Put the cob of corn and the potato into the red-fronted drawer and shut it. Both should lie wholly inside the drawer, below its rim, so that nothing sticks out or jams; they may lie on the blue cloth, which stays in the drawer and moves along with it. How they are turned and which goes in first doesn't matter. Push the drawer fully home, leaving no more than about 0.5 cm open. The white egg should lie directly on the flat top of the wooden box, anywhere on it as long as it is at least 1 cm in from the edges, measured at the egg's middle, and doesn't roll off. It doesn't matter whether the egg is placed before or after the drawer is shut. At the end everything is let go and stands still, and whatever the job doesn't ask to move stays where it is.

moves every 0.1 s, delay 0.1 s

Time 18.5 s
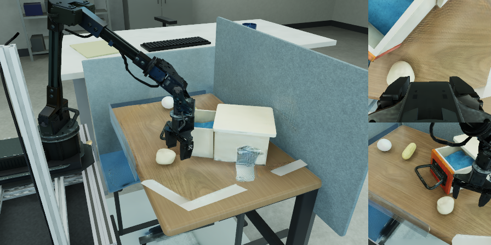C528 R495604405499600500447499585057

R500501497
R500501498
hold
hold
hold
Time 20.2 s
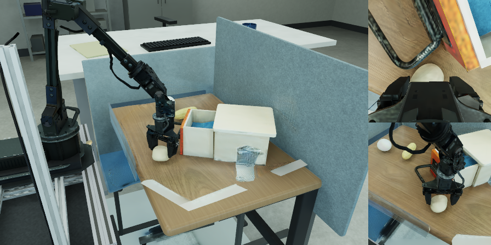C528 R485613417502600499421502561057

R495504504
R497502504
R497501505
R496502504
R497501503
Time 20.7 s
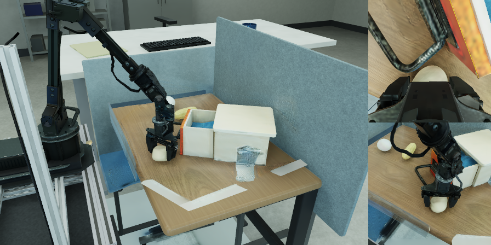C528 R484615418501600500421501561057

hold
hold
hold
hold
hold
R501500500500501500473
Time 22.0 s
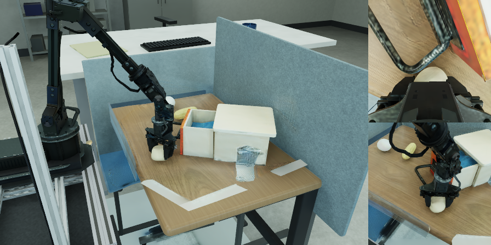C528 R483615419500600500422500562043

R488459495491518500490
R496444496487526497490
R516446504485529495490
R535452511483531492490
R549467519482533491490
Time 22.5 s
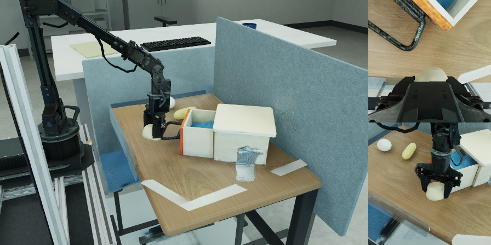C528 R484593419494598480463516591043

R556482523481535491490
R553499522483529493490
R547508519486522493490
R532514512490514495490
R518519505493508497490
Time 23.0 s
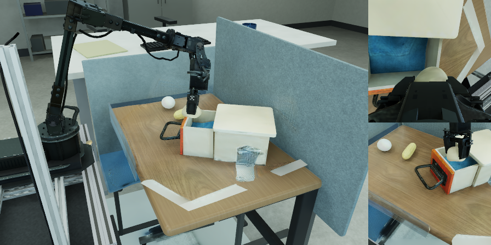C528 R505590428492592461512540591043

R507518500496504499490
R503516499
R501515498
R501514497
R500509497
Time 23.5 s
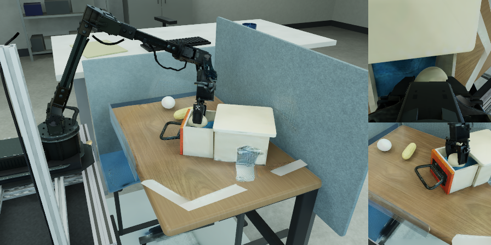C528 R508599429491590458517543589043

R501503497
R502500498
R502500497
R502500498
R502500497
R501500498
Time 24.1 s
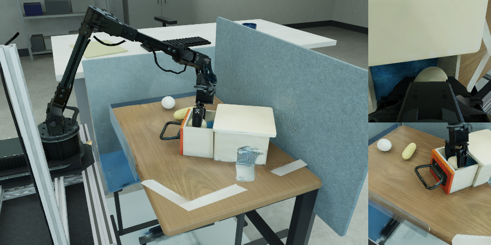C528 R508600428491590457517543588043

hold
hold
hold
R500500499500500500514
R500500500500500500506
hold
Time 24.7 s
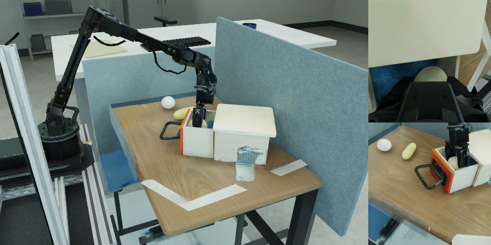C528 R508599428491590457517544588048

hold
hold
hold
hold
R500488500
R500477501
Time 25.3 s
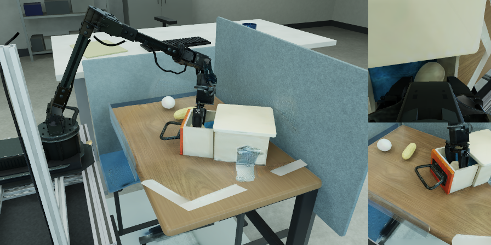C528 R508599428491590457517544588049

R499470510504497501500
R498470518506493501500
R492479539511486502500
R487489558516480503500
R484500567518474503500
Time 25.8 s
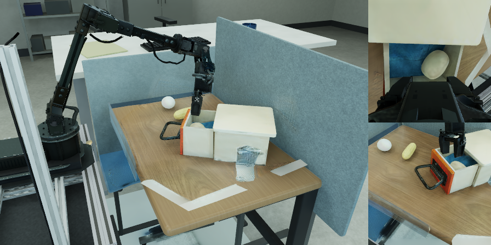C528 R506593436490592463504537593049

R484507567519471503500
R483515565518471501500
R484521560517473500500
R485524546512479500500
R487529536508484501500
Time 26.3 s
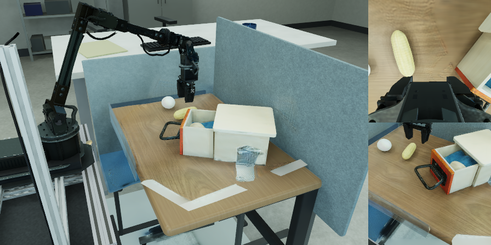C528 R500597468500600492459507591049

R490525521505489502500
R493520510503493501500
R496510504501497501500
R497504502
R497501502
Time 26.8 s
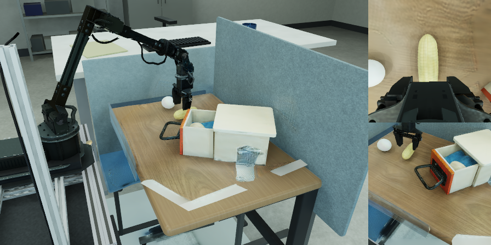C528 R497607475501600498447502585049

R498500503
R498500502
R498500502
R498500502
hold
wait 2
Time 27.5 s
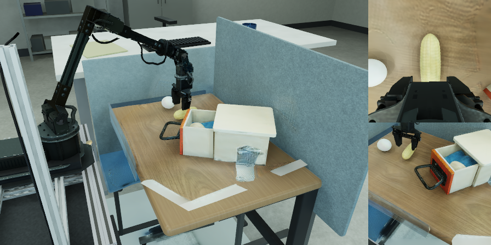C528 R497607476500600499447501585049

hold
R501510499
R501520499501500499500
R500523499
R498522498
R499513498
R499505498
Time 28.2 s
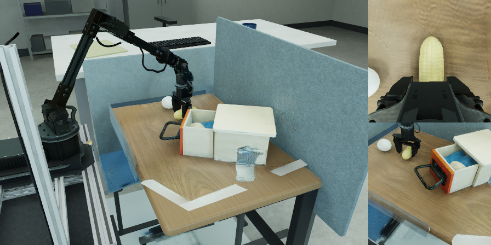C528 R497615476500600499446501584049

R500501499
hold
hold
R500501499500500500467
R499501499500499500467
R500500499500500500480
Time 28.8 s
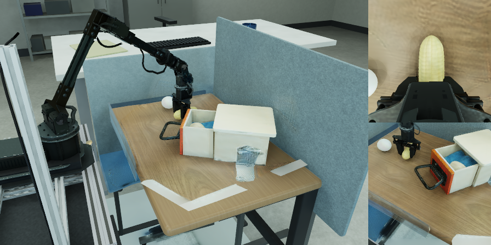C528 R497615476500600499446501584033

R500500500500500500487
R500501499500500500488
R500500499500500500488
R501484498501507502490
R502469497503514503490
R502452488506530507490
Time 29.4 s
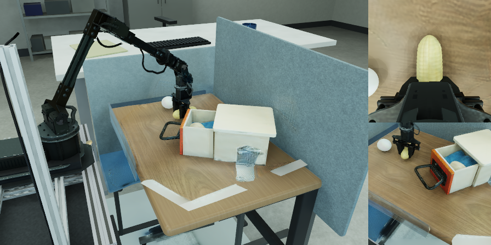C528 R495615475497600499449499586029

R506439479508544508490
R511440467507549510490
R511447463506549513490
R513460456504547515490
R515468450503546516490
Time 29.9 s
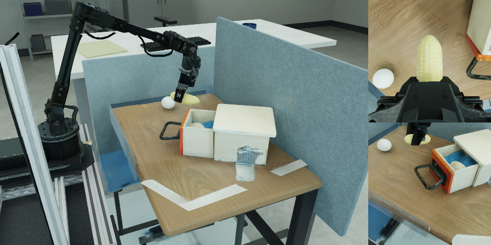C528 R496592461476595518534490594029

R517484452501539515490
R520496454500533513490
R516503468500521509490
R511506479500512506490
R506504491500506504490
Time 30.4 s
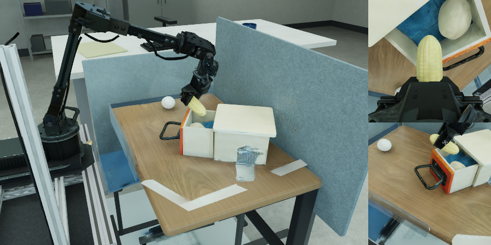C528 R502589444471590531573500568029

R504500496
R502498498
R501497498
R501498498
R502498498
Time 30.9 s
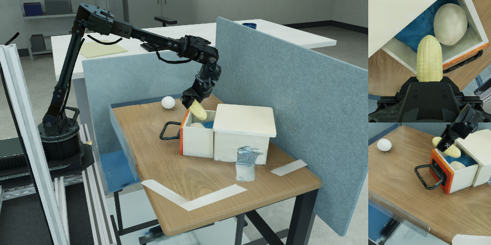C528 R503590443470590532575502566029

hold
hold
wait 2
R506506496500499499490
R511511491499499498490
R513515490
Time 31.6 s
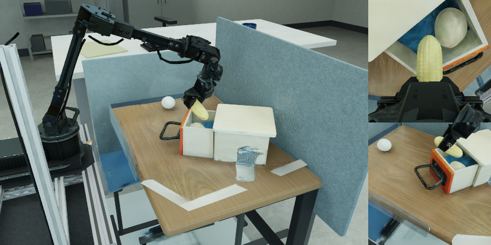C528 R505591442470590533576502565029

R513515491
R512513493
R511512493
R506507495
R502503497
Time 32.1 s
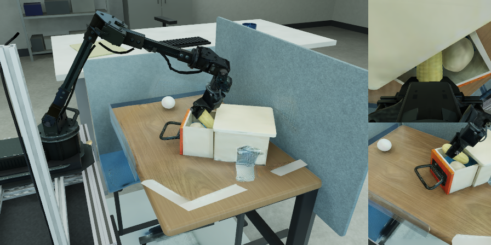C528 R510596439470589533577502564029

hold
hold
hold
R501500499
R501500499
hold
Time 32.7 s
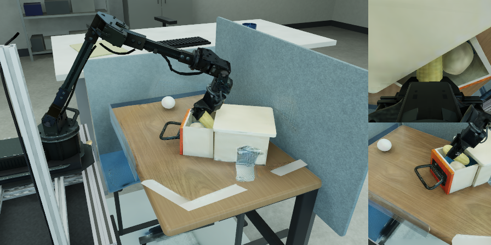C528 R510597438470589533576502565029

hold
R501500499499499499514
R501500500499499500508
hold
hold
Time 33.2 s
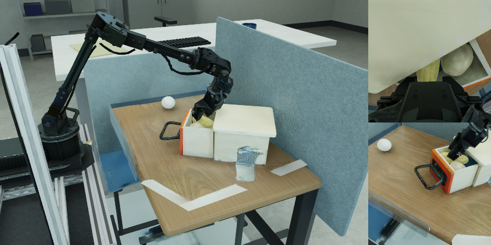C528 R511596438471590532576501565037

hold
hold
R495489504499498498500
R491476506498495496500
R478472504494483485500
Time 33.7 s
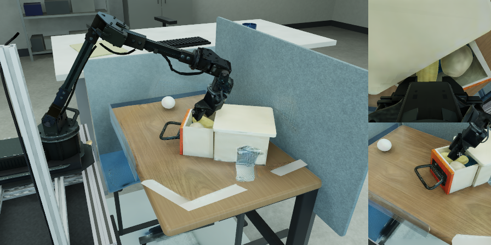C528 R511595437472591530575501566037

R467467504490472473500
R463484503486467469500
R462503500484465470500
R469521500486471479500
R479528501488478485500
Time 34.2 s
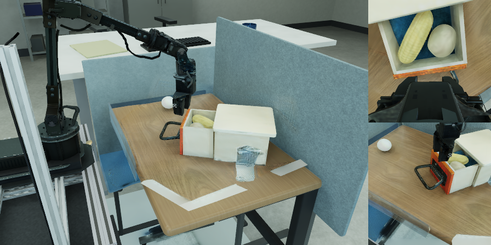C528 R497593436505600501534497594037

R488525502494488493500
R492517503499496498500
R497508502
R497503501
R497501502
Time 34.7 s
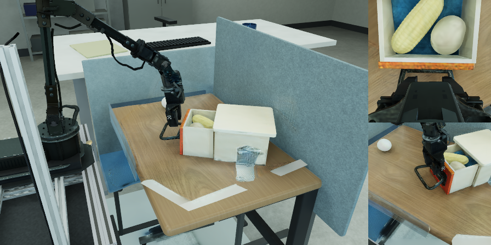C528 R493601436517598496519501598037

R497500501
R498500501
R497501501
R498500502
hold
hold
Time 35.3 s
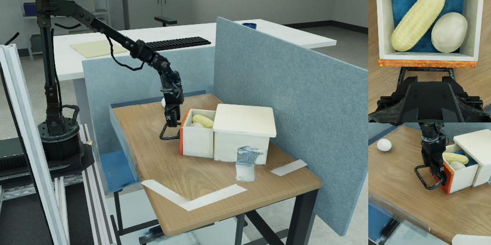C528 R493601436517599496519501598037

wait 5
R507500498499500497500
R514500497499500493500
R521500495499501489500
R525501494498501487500
R529504492497500485500
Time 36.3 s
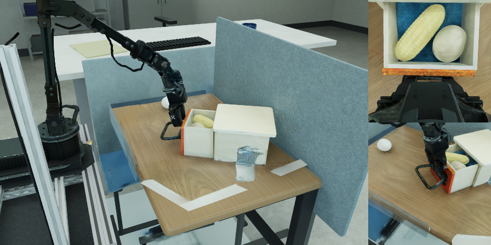C528 R498601436528596494519501598037

R532503491497501483500
R533504490496501483500
R533504490496500484500
R529503490498501488500
R524503491498501492500
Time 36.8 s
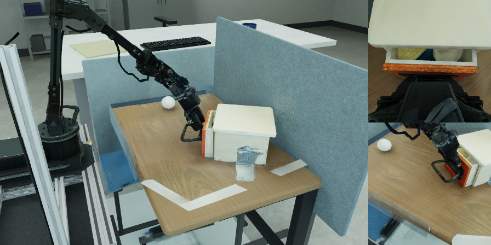C528 R513602433556582489518501598036

R519502491499502496500
R516501492
R514501492
R513500492
R510500493
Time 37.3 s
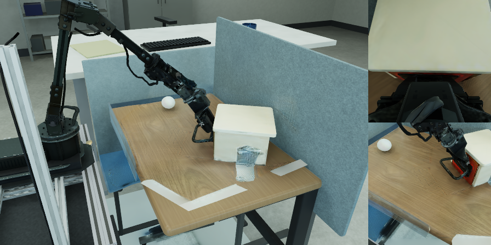C528 R519602432560579488518501598036

R506501493
R504500494
R504500495
R504500494
R504500494
R504500495
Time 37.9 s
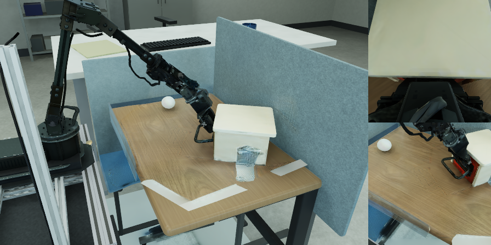C528 R520602432559580488518501598036

R503500495
R502499496
R502499497
R502499497
R502499497
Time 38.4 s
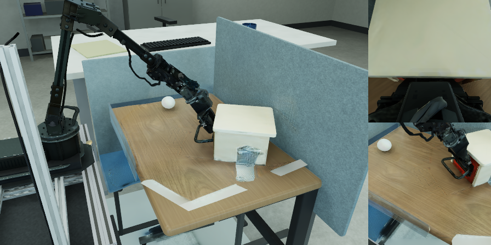C528 R520602432559580488519501598036

R502500497
R502499497
R502499497
R502499497
R502500497
R502499497
R494499510501502502520
R486498522502504504520
R476497543505506509512
R466497564508506513500
R463497574509505515500
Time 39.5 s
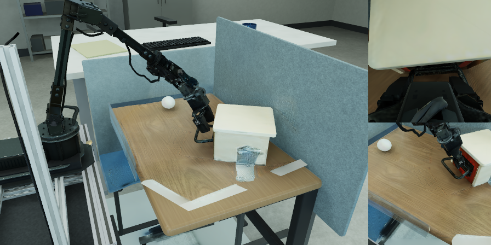C528 R515603439550586486531498595055

R462497572509507516500
R462498570509509517500
R460503568508510519500
R461504567506510518500
R461505565504509517500
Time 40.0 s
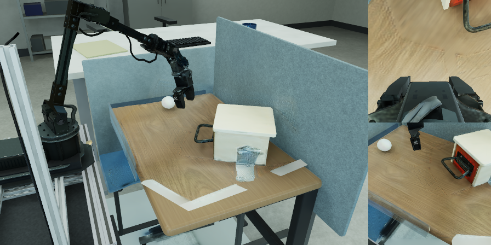C528 R500601470521598495550494586055

R464506556503506514500
R467507549501504512500
R474507535500503508500
R478509525500501505500
R484506513499500504500
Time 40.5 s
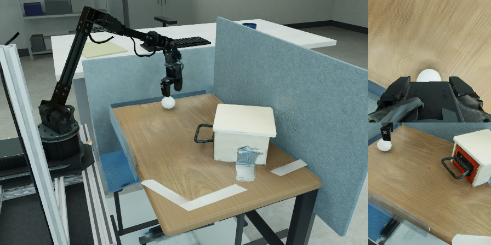C528 R488603493502600500562499579055

R488503507
R490501504
R490501504
R489502504
R490502503
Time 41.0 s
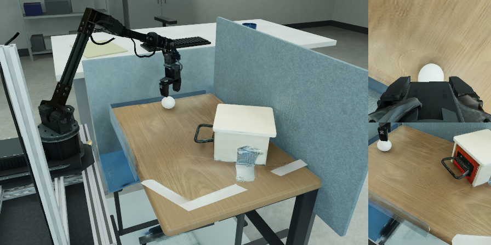C528 R488603494501600499562500579055

R492501503
R495501501
R497501501
R498501500
hold
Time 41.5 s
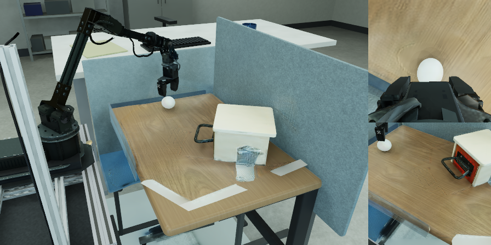C528 R486603495500600499561501579055

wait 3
R499509500
R499518500
R499524499
R499525499
R498521499
R499517499
